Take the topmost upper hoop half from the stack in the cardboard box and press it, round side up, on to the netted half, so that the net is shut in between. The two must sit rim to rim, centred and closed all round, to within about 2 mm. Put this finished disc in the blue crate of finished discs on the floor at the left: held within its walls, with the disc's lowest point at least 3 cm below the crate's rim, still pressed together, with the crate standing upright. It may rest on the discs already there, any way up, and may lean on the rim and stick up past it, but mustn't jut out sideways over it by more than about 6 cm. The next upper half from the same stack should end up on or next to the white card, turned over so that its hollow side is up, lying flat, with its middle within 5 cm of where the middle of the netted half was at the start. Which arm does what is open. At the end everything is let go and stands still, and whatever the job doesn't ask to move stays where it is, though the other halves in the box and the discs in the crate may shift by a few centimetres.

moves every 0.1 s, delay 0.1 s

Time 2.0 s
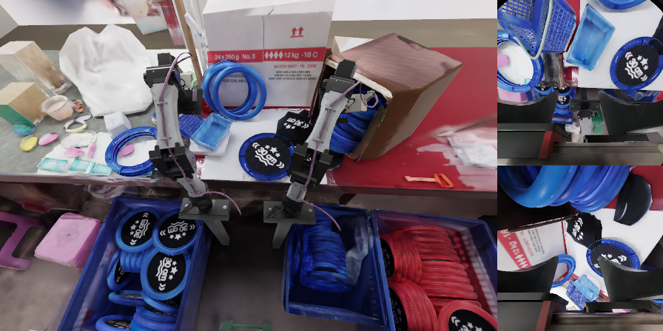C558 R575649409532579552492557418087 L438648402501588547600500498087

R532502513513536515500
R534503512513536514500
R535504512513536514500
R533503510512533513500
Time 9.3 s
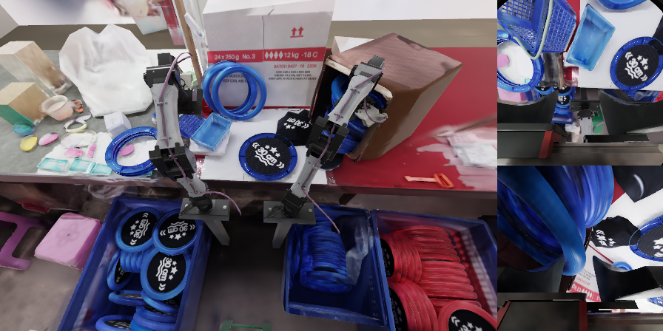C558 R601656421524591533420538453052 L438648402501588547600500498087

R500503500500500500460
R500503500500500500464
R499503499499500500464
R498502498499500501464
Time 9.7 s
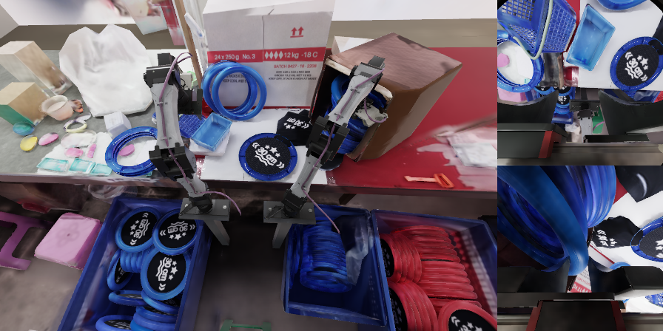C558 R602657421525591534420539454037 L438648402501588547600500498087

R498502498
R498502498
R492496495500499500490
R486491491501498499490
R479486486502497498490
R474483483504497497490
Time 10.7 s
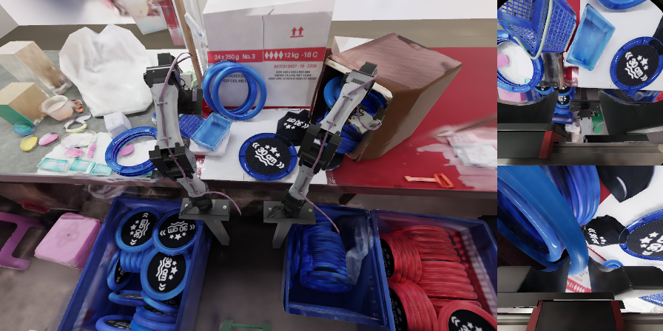C558 R591656411524591535422539451037 L438648402501588547600500498087

R455481474507493494490
R454482474507492494490
R450484472506491495466
R448489470504491496466
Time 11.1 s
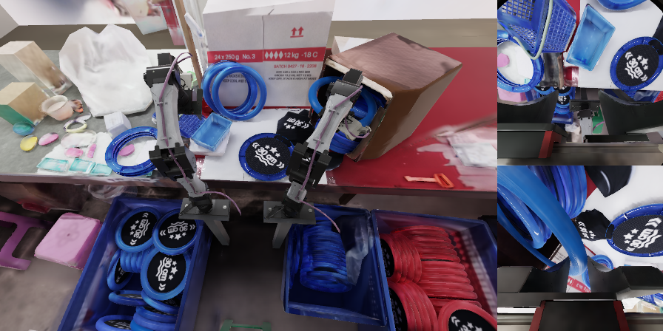C558 R576653402524588541428545447035 L438648402501588547600500498087

R448493472501489497466
R450494473500487496490
R454495479497481494490
R456497482495476492490
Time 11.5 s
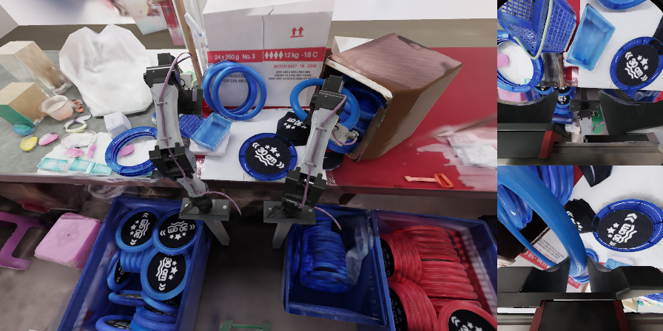C558 R558651393521587545438547438035 L438648402501588547600500498087

R462502486493471491490
R467504489494467491490
R479511492496465493490
R489517496500463495490
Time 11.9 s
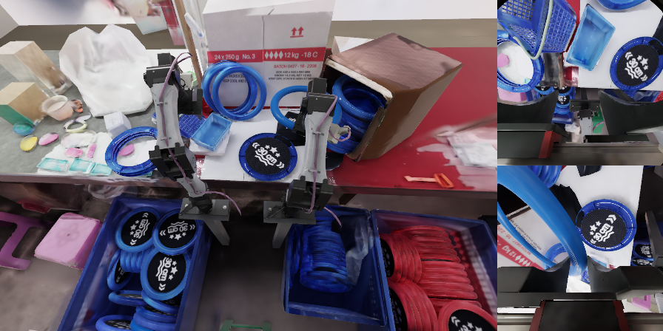C558 R546655387514590541465543417035 L438648402501588547600500498087

R496522497502460497490
R500522496504458498490
R500522497505455499490 L508508499499499499493
R499523498506454499490 L516516498498498497493
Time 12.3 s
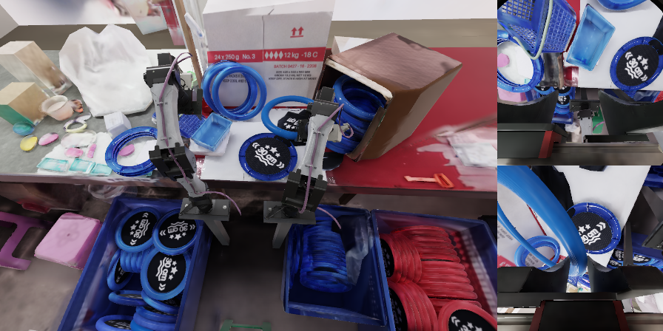C558 R549665386503592540491540409035 L438648402501589547600500498086

R500525500506453500490 L530526495497496495483
R501526501507453500490 L538530493498493493487
R503525502508454500490 L543533491497491492480
R503525503509454500490 L542535491496490491487
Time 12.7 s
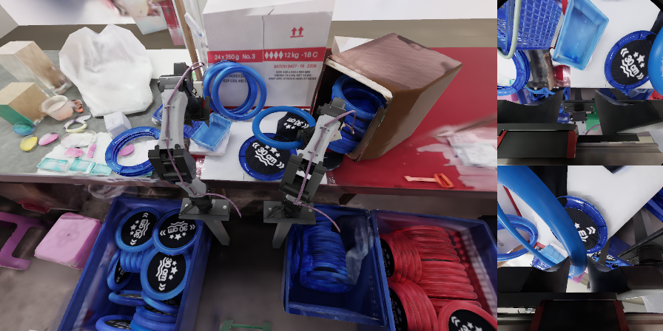C558 R551678385481592535531539414035 L450660401506591542600494498063

R502527506509455501490 L542536491496489491480
R502530509509456501490 L542537491496488491487
R498534514509457501490 L543536491496488491480
R495537519508458501490 L542535492496488491487
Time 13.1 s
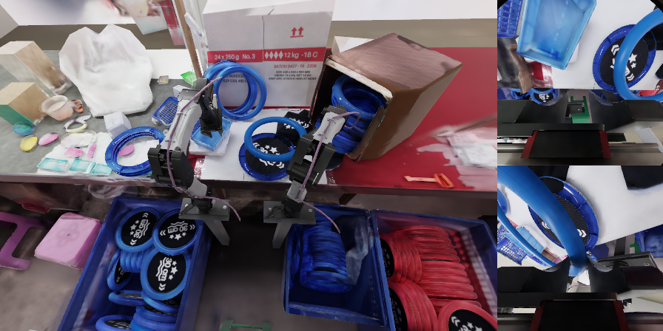C558 R553690386466591525563542434035 L465674398512592536599486505038

R491538522508459501490 L538531492496488492483
R489538524507461502490 L533527493496489492490
R492530522507469502490 L525520496497490494490
R496522522507476502490 L520517497497492495495
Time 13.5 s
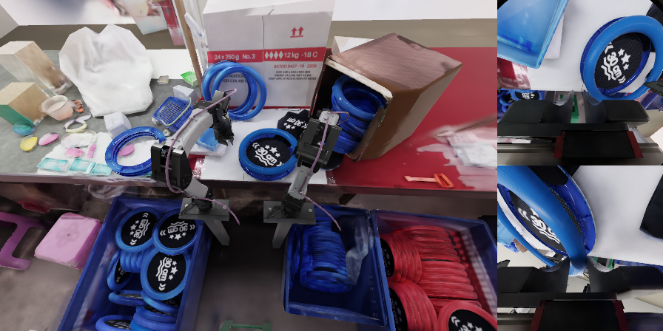C558 R551704389458590511581543459035 L475684396515593534597479512020

R500507521509485501490 L512510499498494497500
R500498520509491500490 L506506499499496499500
R499492517509495500490 L503502500
R499492517508497501490 L502501501
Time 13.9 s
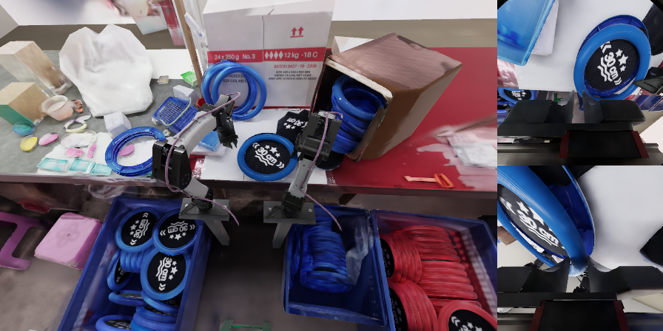C558 R550710390455589505585544472035 L479687395517593532596477518017

R499492516507498501490
R499491516506498501490
R498493513505499501490
R497496508503499501490
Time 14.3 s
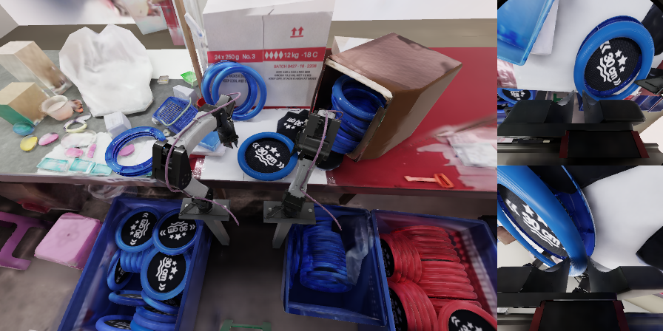C558 R551708394456589509586545476035 L479687395516593533595477519017

R498499503
R499499502
hold
hold
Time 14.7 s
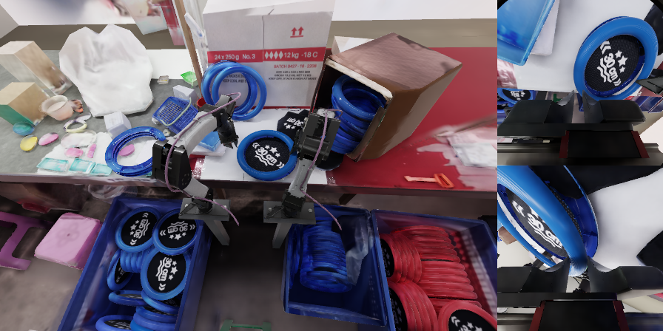C558 R550707395455589510586546477035 L479687395516593533596477519017

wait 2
R502506499501504501490 L505510500
R504511499502508502490 L510521501
R503513495501508502490 L511527499
R500512489497508503490 L509525499
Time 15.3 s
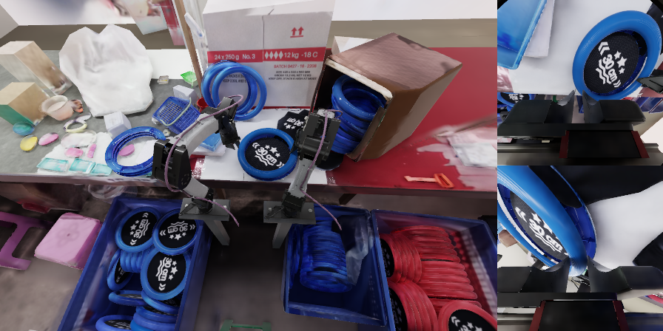C558 R551709397455588515586547478035 L482691396517592535596476517017

R500508490497506503490 L507520499
R500505491498505502490 L504512500
R500506491498504502490 L503510500
R499506491497504502490 L504510501
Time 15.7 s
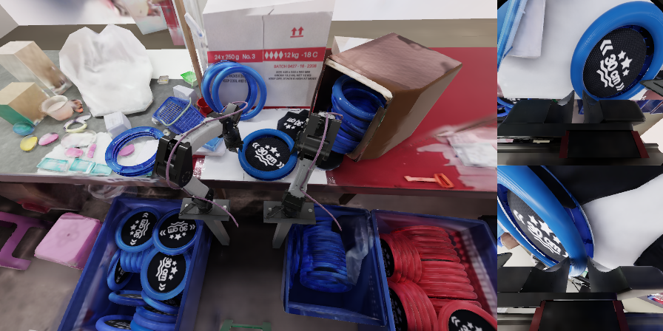C558 R551711396455588516584548476035 L484697396517593534596476518017

R500505491497504502490 L504511500
R500506491497504502490 L503511499
R500506491497503502490 L503509500
R499507491497503502490 L503509500
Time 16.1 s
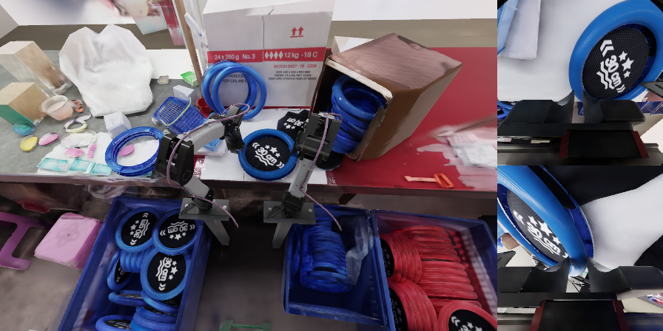C558 R551712397455588517584548476035 L486700396516593534596477518017

R499507491497503502490 L503509500
R499507490497503502490 L501506500
R499506490496503502490 L500504500
R499506490496503502490
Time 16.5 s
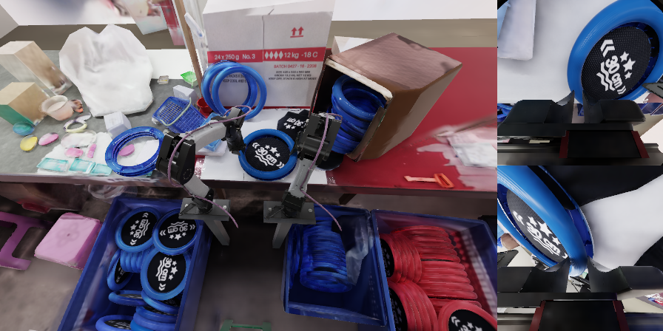C558 R551712397455588517584548476035 L487702396516593534596477518017

R500505491497503502490
R500505491497503502490
R500504493497503501490
R500502496
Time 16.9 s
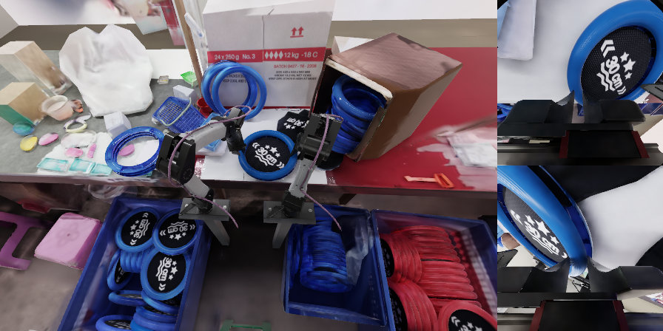C558 R551713395454587516583549473035 L487703396516593533596477518017

R500501498
R500501498
R500501498
hold
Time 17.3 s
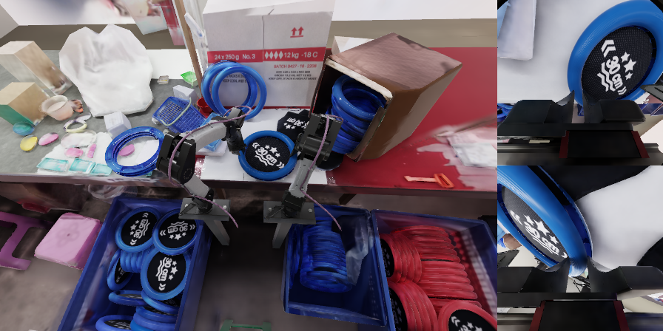C558 R551713395454587516583549472035 L487703396516593533596477518017

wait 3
R500499498
R501496498499499497490
R501496498500499497506
R501496499
R502494499500500497516
R502492499500500497516
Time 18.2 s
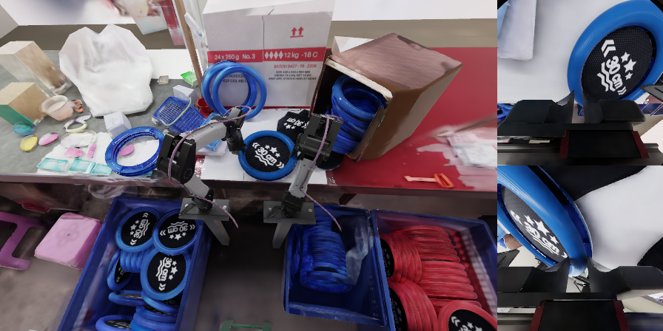C558 R551713395453587516582549471037 L487703396516593533596477518017

R503492499500499497523
R505493499500499496513
R510486499500498495506
R515479500500497494500
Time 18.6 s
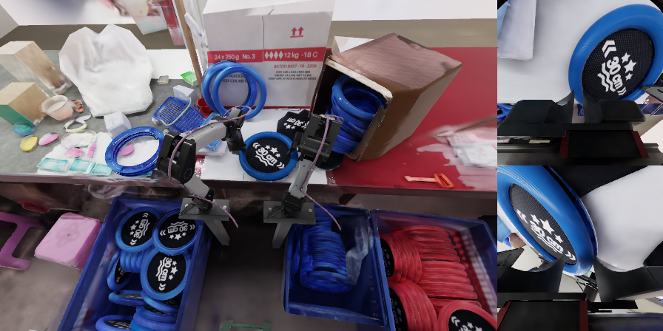C558 R550711394452586516581551470060 L487703396516593533596477518017

R515477512502492490488
R516478526504488486488
R511484532503484484478
R505490533500481483484
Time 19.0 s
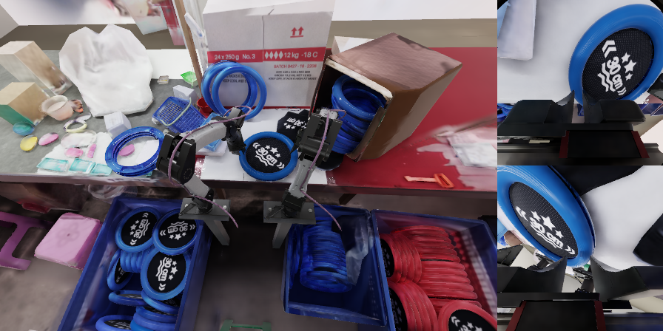C558 R552706396457589511585545473046 L487703396516593533596477518017

R504494533498481482476
R506494533498481482484
R507499526499485485488 L500506500
R508505518501490489500 L500511500
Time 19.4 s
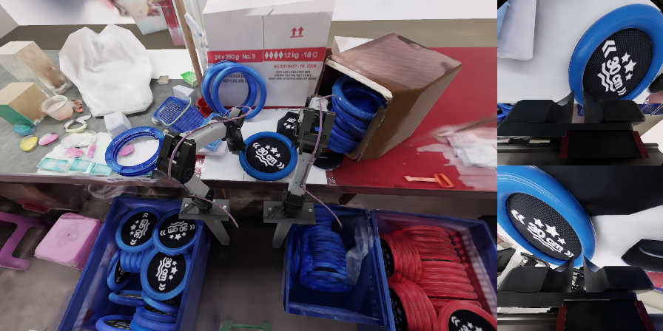C558 R552705406469595501595531490018 L487703396516593534595477518017

R507509510501494492500 L499516499
R506510508501495494500 L499518498
R504512506501496496500 L499516498
R502513503500496497500 L499514498
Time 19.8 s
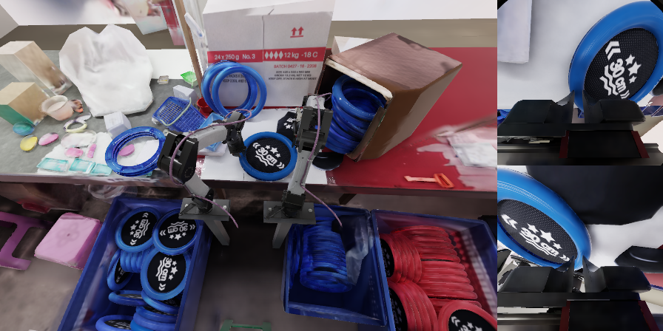C558 R553708408474596501596526493016 L487709396516593534596477518017

R501513501499496497500 L499511499
R500512501499497497500 L499510499
R500511502499497498500 L499509499
R500512501499497498500 L499511498
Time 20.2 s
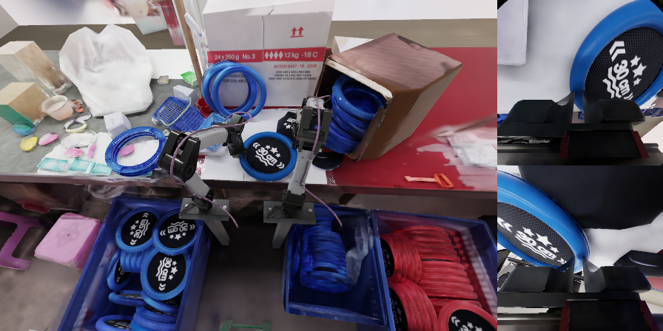C558 R553711408474597500596526493016 L487711397517592535595476518017

R500511501499497498500 L498514496
R500513501500497498500 L498516496
R499512501500497498500 L498516495497500501500
R499512502499497498500 L498516494496501501500
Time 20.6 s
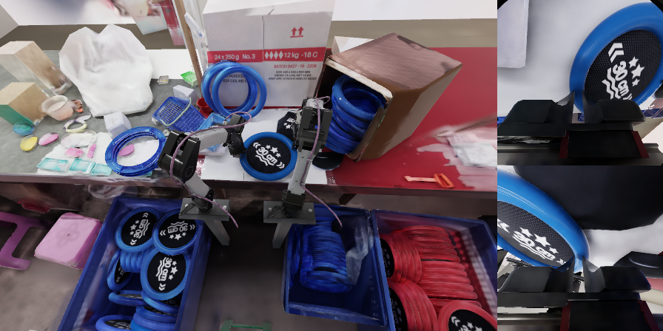C558 R554711407475597500597525493016 L487711398517591537595475518017

R499512502499497499500 L498516492495501501500
R499512503499497499500 L498516492495501501500
R498512503499497499500 L498516492495501501500
R498512503499497499500 L498516492495501501500
R498512502499497499500 L498516492495501501500
R498512502499497499500 L498516492495501501500
R498499502499497499500 L498506491495501501500
R498487502499497499500 L498495491495501501500
R503470504502494494510 L498493491495501499515
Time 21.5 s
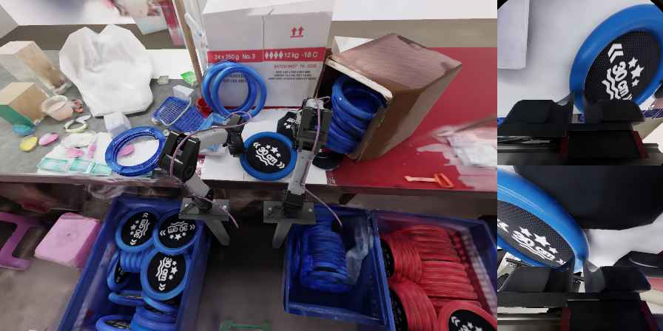C558 R554711407475597500597525493016 L487711398517591537595476518017

R509454508506490488510 L499491493497501497515
R518440514513485480522 L502489495500501494525
R524429514517482474516 L502488496501501493517
R528422514520481470525 L501490494501501492525
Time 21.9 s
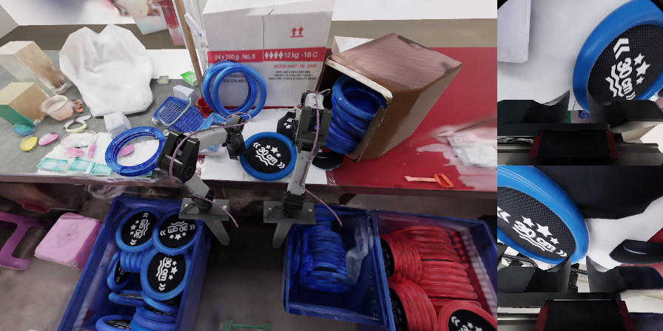C558 R556699407485599500599515503041 L486710395517593534595476519048

R530421511519480468517 L501493494501501492515
R531425509517481468524 L503498497501501493511
R532427508515481468515 L505500500501502494500
R534433507514483470518 L505504502500502496500
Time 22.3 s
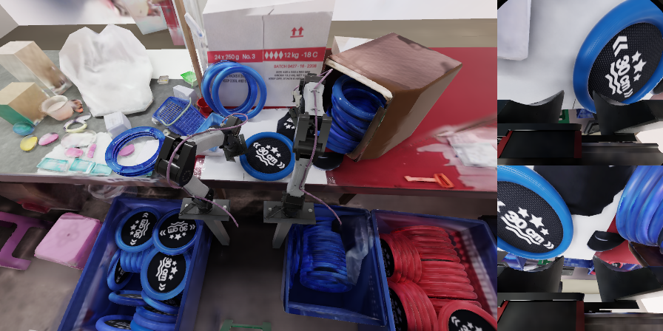C558 R563679410510598516597487521071 L486711394521591535594471519065

R536437506513484471510 L505507502500501497500
R538445506512485474511 L505511503
R541450507512486476506 L504513502
R543458506510488479505 L505513502498501498496
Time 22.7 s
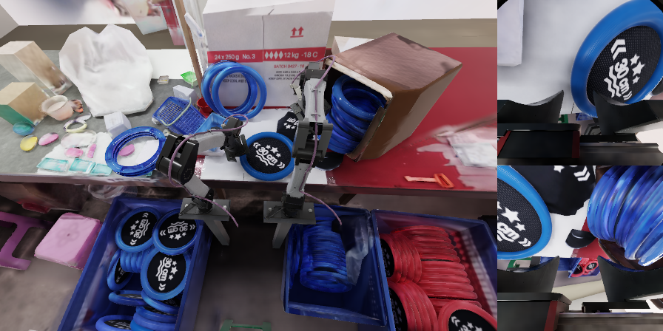C558 R571668412526592528588466532083 L487713396522591536594470518065

R546465503508491480500 L505512502
R546473502506491482500 L504508500
R545480500504492484500 L503503498
R544482500503492485500 L503500498
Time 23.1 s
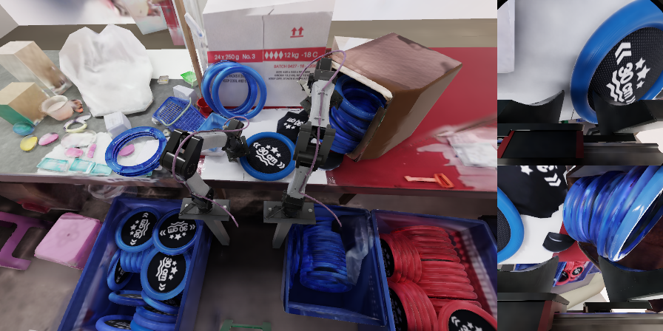C558 R587662416538583541578448535086 L488717397522591536594470518062

R542482501503492486500 L503499498
R526482499502493489500 L503499498
R512484497501494493500 L503500498
R502485498501496495500 L503499498499501498460
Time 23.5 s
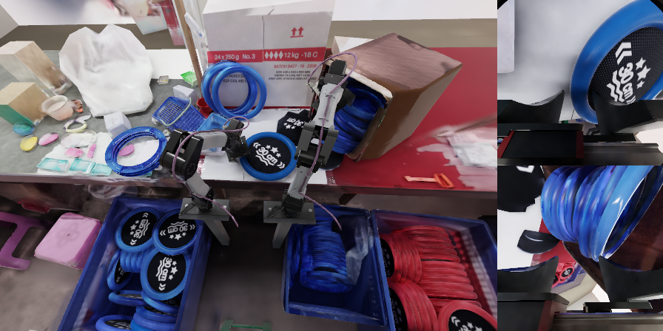C558 R597661416543579543571441537086 L488717397522591536594470518062

R501484498503498496500 L503499498499501498460
R501484497503499496500 L502500498499501498460
R501484497503499497500 L500501497499501500463
R501486497503500497500 L499501498499501500463
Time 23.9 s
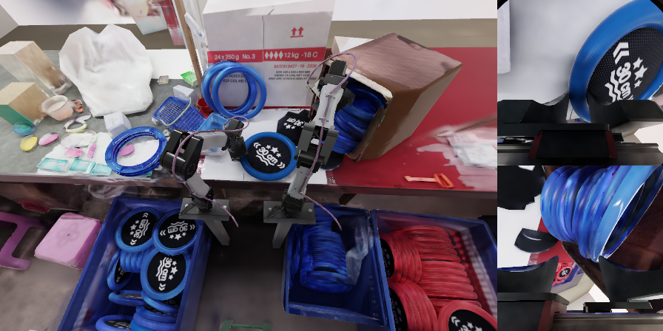C558 R597660416543579544569440540086 L489717397524590536593468518038

R501490499 L499501498499501500463
R502494500 L499501498
R501497501 L499501498
R501497501
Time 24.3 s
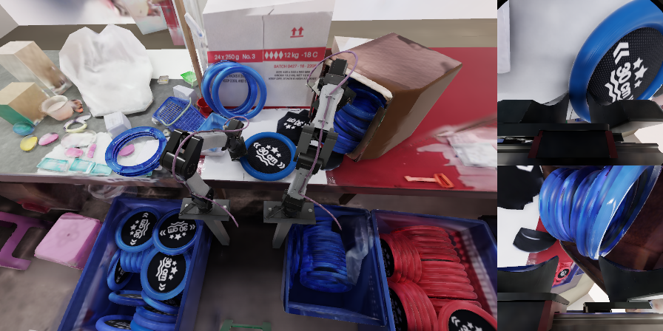C558 R597658416544577546568438539086 L489717397524590536593468518038

R501497501
R501497501
R501497501
R501497501
